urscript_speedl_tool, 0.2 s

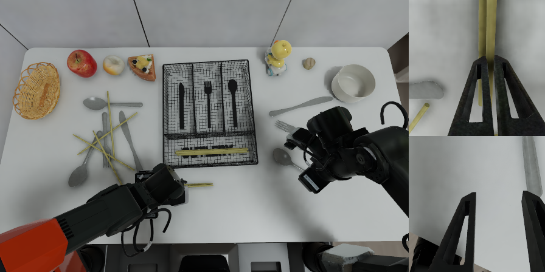R 265 601 78, 0 100 0, 77 0 64, 26. L -131 678 44, 0 97 25, 5 25 -97, 3. Camera 699, 1 96 27, 100 -1 0

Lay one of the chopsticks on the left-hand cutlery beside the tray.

speedl(in_tool([0.000, 0.000, 0.000, 0.00, 0.00, 0.00]), a=5) # right
rq_move(183) # right
speedl(in_tool([0.001, 0.002, 0.006, 0.02, -0.02, 0.04]), a=5) # left
rq_move(212) # left
